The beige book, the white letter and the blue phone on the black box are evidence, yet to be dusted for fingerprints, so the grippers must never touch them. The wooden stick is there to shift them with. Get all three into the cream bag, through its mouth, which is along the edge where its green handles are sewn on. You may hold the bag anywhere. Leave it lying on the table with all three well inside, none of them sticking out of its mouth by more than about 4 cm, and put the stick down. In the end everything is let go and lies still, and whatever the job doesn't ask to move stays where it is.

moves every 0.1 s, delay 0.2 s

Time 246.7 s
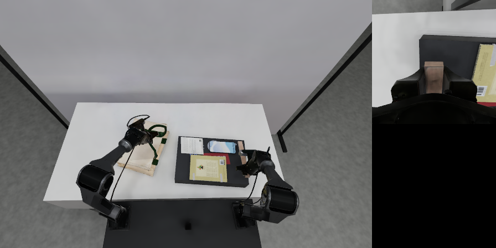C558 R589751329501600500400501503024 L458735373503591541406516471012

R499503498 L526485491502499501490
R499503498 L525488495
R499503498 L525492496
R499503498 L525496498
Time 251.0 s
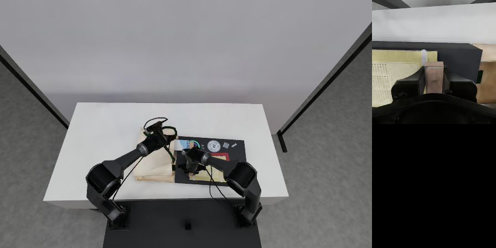C558 R515758331501600494400501502024 L478730367500591542405513471012

R543501514499457499490
R533500522500459499490
R521499524500462499490
R500498522500470499490
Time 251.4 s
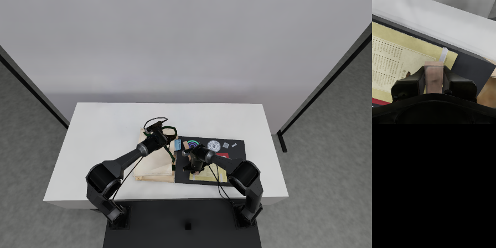C558 R522758333503600493404501471024 L478730367500591542405514471012

R483498522500477499490
R477498519500483499490
R478498517500486499490
R485497510500491499490
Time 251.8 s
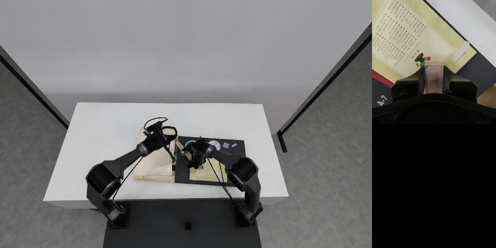C558 R524759342505600494421500439024 L478730367500591542405514471012

R492496507501495500490
R506495500
R516494495
R532492488
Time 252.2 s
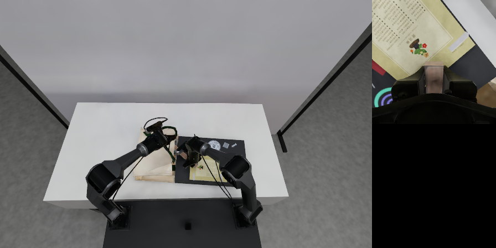C558 R519759344507600493427500432024 L478730367500591542405514471012

R544489484
R553489479502501500490
R556490476502502500490
R551492471503508501490
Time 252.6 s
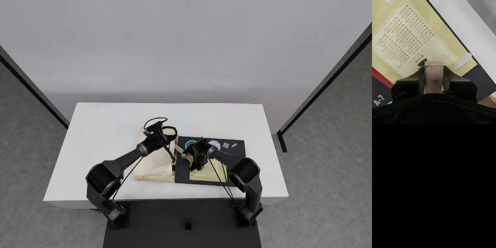C558 R530757338507600493428500431024 L478730367500591542405514471012

R543493469504513502490
R534494469506519503490
R528495470507523504490
R525496472507525504490
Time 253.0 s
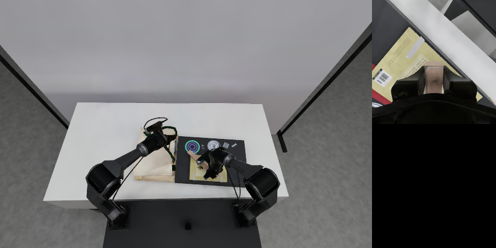C558 R547755326507599492422500438024 L478730367500591542405514471012

R523497473507525504490
R522500475508525504490
R522503475508525504490
R522507476508524503490
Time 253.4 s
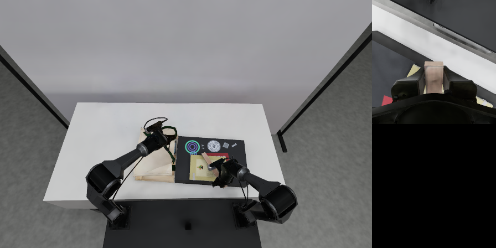C558 R557755315504600495409502460024 L478730367500591542405514471012

R522510477509523503490
R521512481509522503490
R521513484509520502490
R517511490508516502490
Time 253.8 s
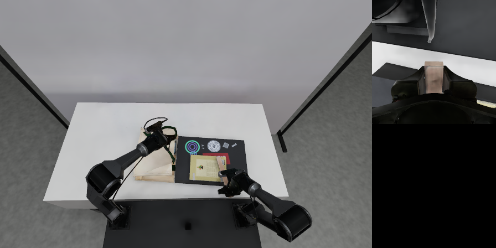C558 R566758304502600500401502485024 L478730367500591542405514471012

R513508494508513501490
R507503500506507501490
R502500504505504501490
R499499507504501501490
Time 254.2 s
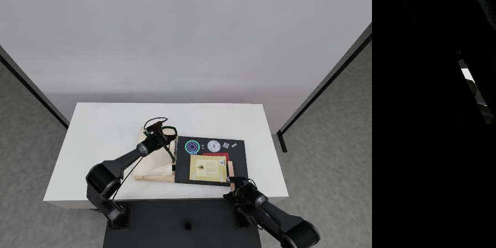C558 R572762298502600505400502503024 L478730367500591542405514471012

R499498507504501501490
R499498506504500501490
R499499506503500501490
R499499505
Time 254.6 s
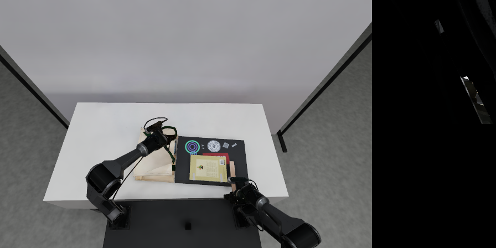C558 R572762299502600507400502505024 L478730367500591542405514471012

R499499503
hold
hold
hold
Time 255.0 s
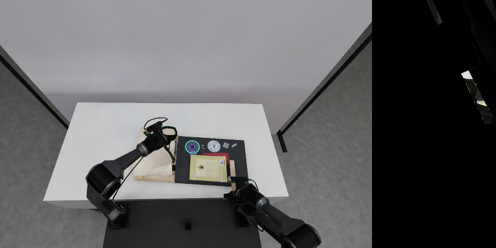C558 R572762300502600509400501506024 L478730367500591542405514471012

hold
R500508500
R500516500
R491518501500500501490
R482516501498501500490
R466511501497506500490
R454506501497511500490
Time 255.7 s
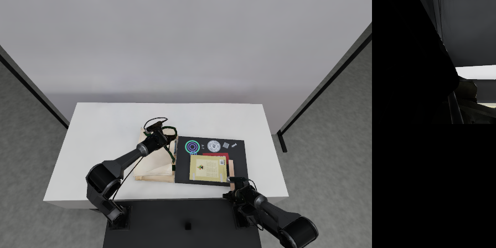C558 R570765301500599511400500505024 L478730367500591542405514471012

R445503503497515500490
R442502505498515500490
R443501508498514500490
R500500500500500500490
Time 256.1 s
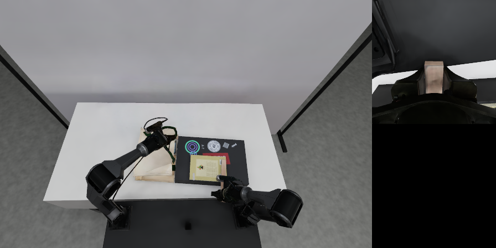C558 R555767302501600509401500515025 L478730367500591542405514471012

R500500500500500500490
R512502496499497498490
R503502497
R502501498
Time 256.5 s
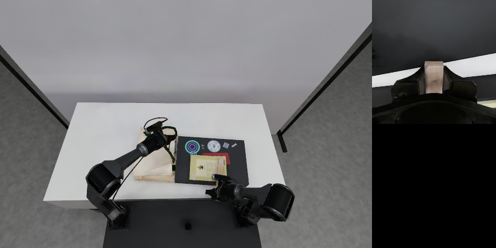C558 R550767304500600509402498519024 L478730367500591542405514471012

R503501498
R512488497495499497490
R520475495491497497490
R540479491492493497490
R555489487494490498490
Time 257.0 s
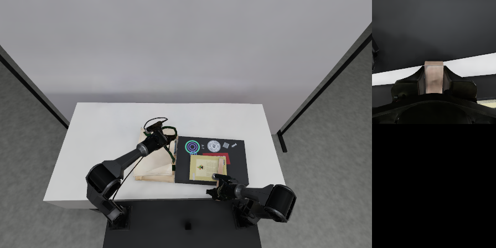C558 R552765304501600508401500517024 L478730367500591542405514471012

R554503486496490498490
R545511485497490498490
R525516490495493499490
R510520494494496500490
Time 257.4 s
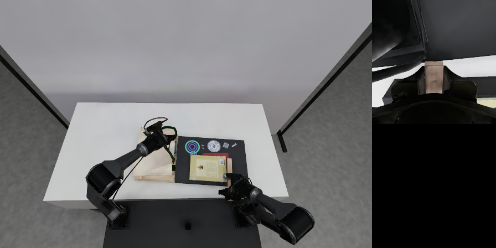C558 R568762301502600502400502510024 L478730367500591542405514471012

R501514500497499501490
R500500500500500500490
R500500500
R500504499
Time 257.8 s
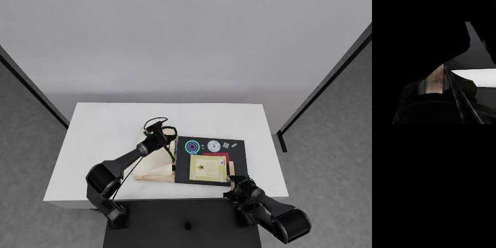C558 R572764300503600499400503505024 L478730367500591542405514471012

R500504500
R500502499
R500502498
R500502498
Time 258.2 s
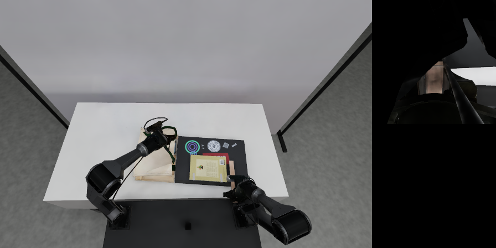C558 R572764300503600500400503505024 L478730367500591542405514471012

R500501508
R500499519501500501490
R500498530503500502490
R500498536504500502490
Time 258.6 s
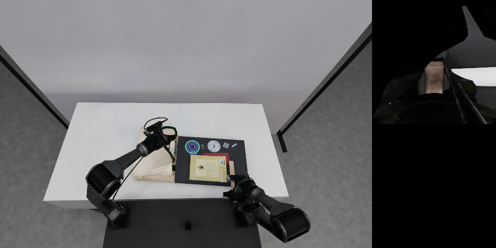C558 R572764301503600499400503505024 L478730367500591542405514471012

R499506529501500502490
R498514519498500502490
R498512510
R499506503
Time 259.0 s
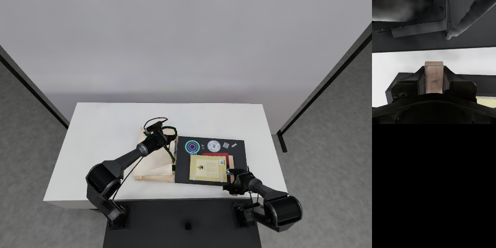C558 R573766310502600500400502504024 L478730367500591542405514471012

R489502498497502501490
R478501499497503501490
R463501501497507501490
R454501501497510500490
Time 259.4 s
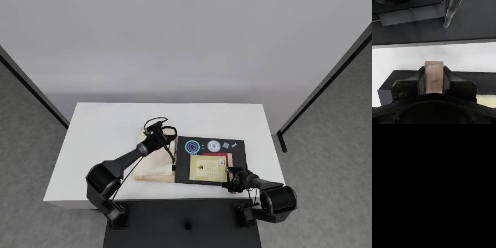C558 R571768312501600500400501505024 L478730367500591542405514471012

R449501501497513500490
R447500503497514500490
R448499504497514500490
R451499504497513500490
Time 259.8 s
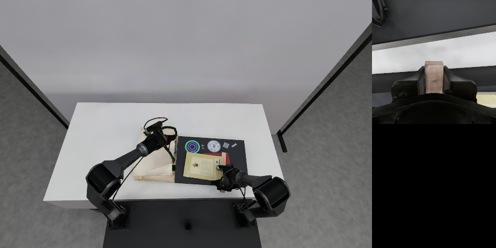C558 R558768314500600500401500514024 L478730367500591542405514471012

R469500501497509500490
R485500498498504499490
R495500496
R499500496
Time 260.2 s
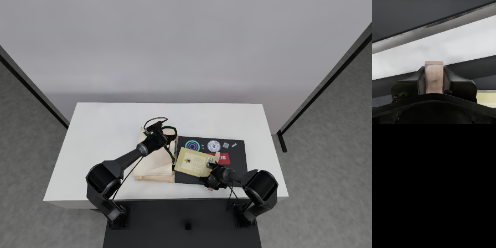C558 R542768317499600499404500528024 L478730367500591542405514471012

R500500497
R500500497
R500500497
R500500497
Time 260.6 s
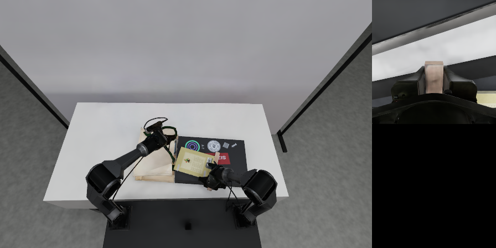C558 R541768316500600499404500529024 L478730367500591542405514471012

hold
hold
hold
hold
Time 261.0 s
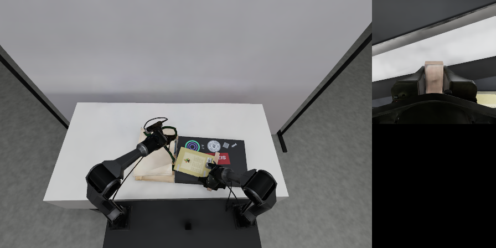C558 R541768316500600498404501529024 L478730367500591542405514471012

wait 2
R501500490
R502500479499500500490
R498500468
R495500462
R487500473499503501490
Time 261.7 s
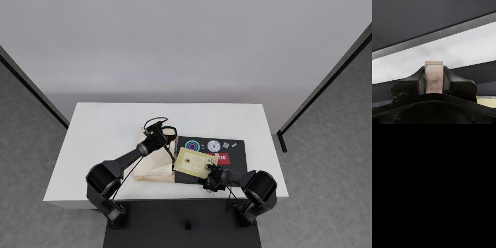C558 R541768313501600498404502527024 L478730367500591542405514471012

R481500487500504502490
R472500503500503502490
R462499511
R458499517
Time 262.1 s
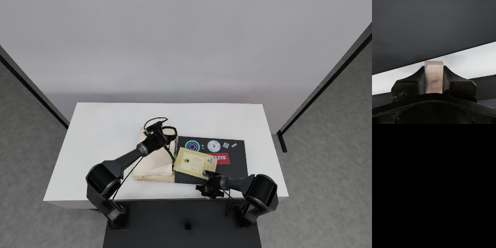C558 R538768306502600497404502527024 L478730367500591542405514471012

R457498522501497503490
R461498522501494503490
R464498521502491503490
R467498519501489503490
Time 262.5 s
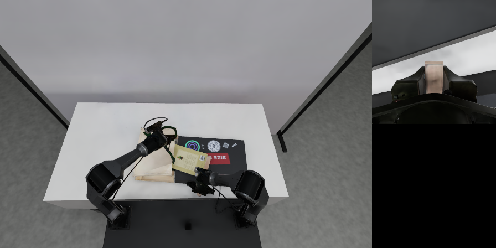C558 R526769310502600495405504531024 L478730367500591542405514471012

R468498519501488503490
R465495519500490503490
R461492520499493503490
R479491511498486503490
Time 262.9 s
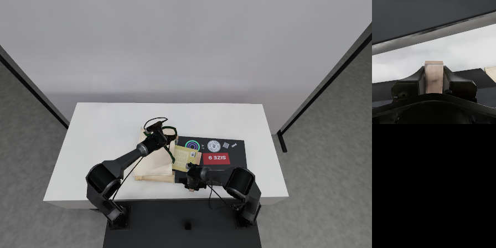C558 R516769315502600495403503522024 L478730367500591542405514471012

R499491503497479502490
R523491499497469501490
R537490501497463501490
R544490507496458501490
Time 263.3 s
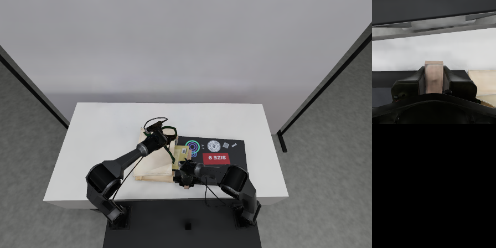C558 R511767317503600491400503505024 L478730367500591542405514471012

R545490513496457500490
R531491519497461500490
R519493521498465500490
R498494523500472500490
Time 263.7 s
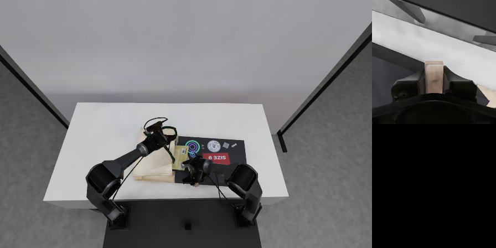C558 R522765319506599488405502468024 L478730367500591542405514471012

R482496523500478501490
R477498522501483501490
R477498519501486501490
R484497513502491501490
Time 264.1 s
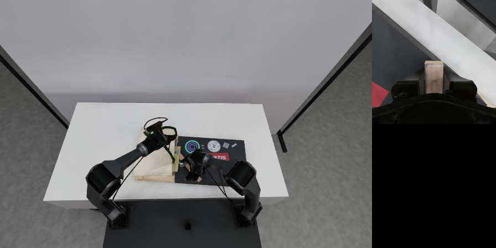C558 R523763326511599487421500439024 L478730367500591542405514471012

R490497510503494502490
R504496503503497502490
R514494498503498502490
R530492490503498502490
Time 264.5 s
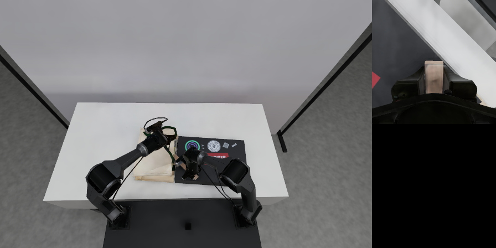C558 R520764328513598486426500432024 L478730367500591542405514471012

R542491485503499502490
R551490481503501502490
R555490478504502502490
R550489474504506502490
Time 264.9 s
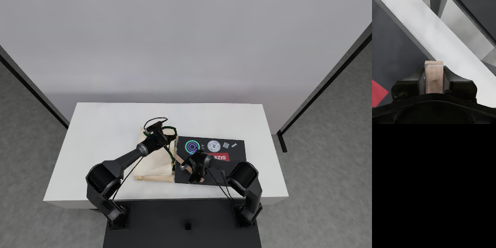C558 R527762324513598486428499430024 L478730367500591542405514471012

R540488474506509503490
R526490480507511504490
R518492486507512504490
R508495496506508504490
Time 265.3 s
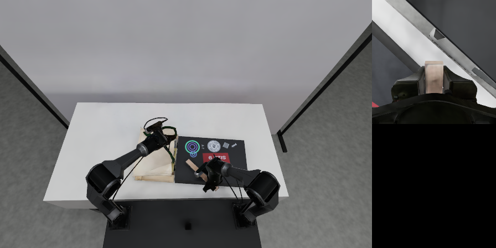C558 R547758311513598484425500434024 L478730367500591542405514471012

R501497503505505504490
R498498506505503504490
R497498507505503504490
R497498507505503503490
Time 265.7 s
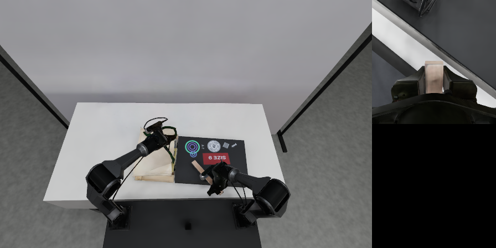C558 R551757307512598486421501439024 L478730367500591542405514471012

R497498507504502503490
R497499506503502503490
R498499504
R499500502
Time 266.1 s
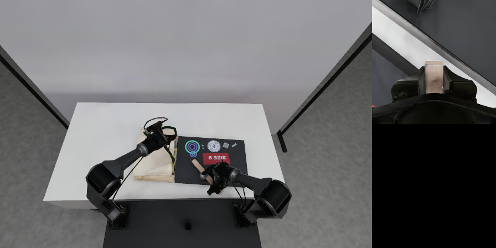C558 R551757308510599488420501440024 L478730367500591542405514471012

hold
hold
hold
L495492500
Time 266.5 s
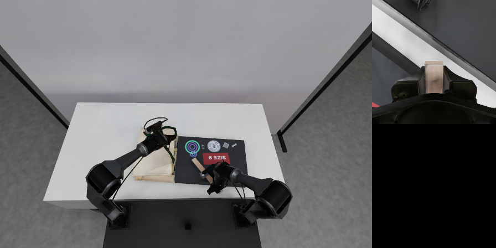C558 R550756309509599489419500441024 L478730367500591542405514471012

L491485501500499499490
L483473501501498498490
L478462502502497498490
L475455503503497498490
L474453503503497497490
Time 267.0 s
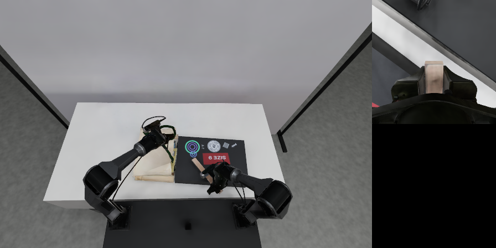C558 R550757309508599489419500441024 L475726367501591542406515470012

L476449505505498496490
L476447506506498495490
L481452507506498496490
L485457507506498495490
